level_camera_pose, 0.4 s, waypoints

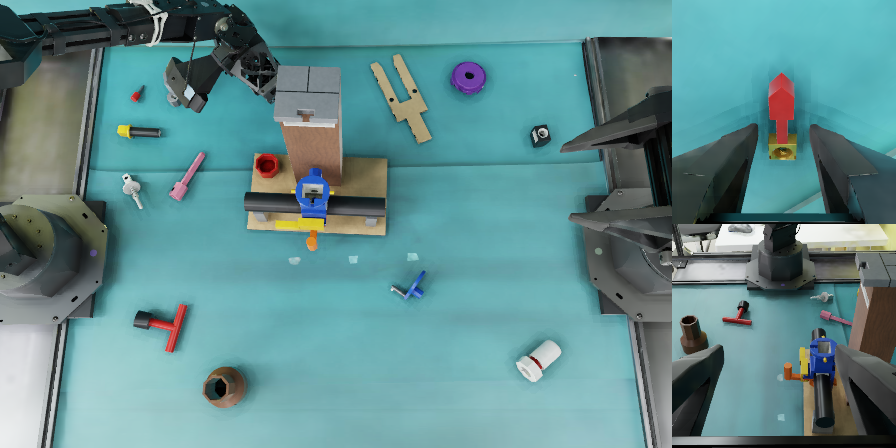R 209 433 157, -98 18 0, 0 1 100, 60. L -133 770 471, 20 97 15, -60 0 80, 28. Camera 784, -2 96 26, 100 2 0
R552608289402518500500501600060 L467692368520597515440500580028

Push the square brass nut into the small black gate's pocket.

L467693368520597515440500580028
